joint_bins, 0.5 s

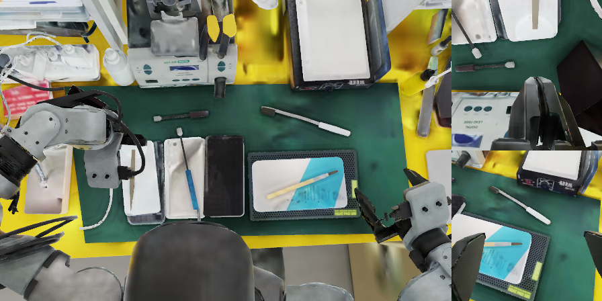R joints 11 -37 -68 -49 15 74 83, 171 -277 183, 74 32 -59, 38 -93 -4, 82. L joints -94 79 -83 -8 18 -49 -61, 253 156 105, 12 -8 -99, 3 100 -8, 0. Camera 134 -5 854, 12 -3 -99, 3 -100 3

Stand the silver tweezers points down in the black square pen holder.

128 128 128 128 128 128 128 255 127 105 117 152 106 116 114 43
